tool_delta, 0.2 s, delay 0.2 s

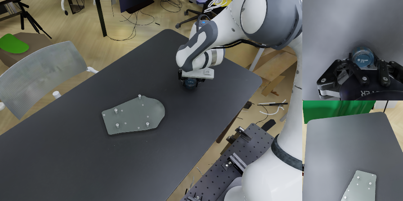R 200 764 665, 0 100 -1, -99 0 13, 61. Camera 781, 0 81 59, 100 0 0

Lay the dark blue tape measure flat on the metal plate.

R515517432500500500460
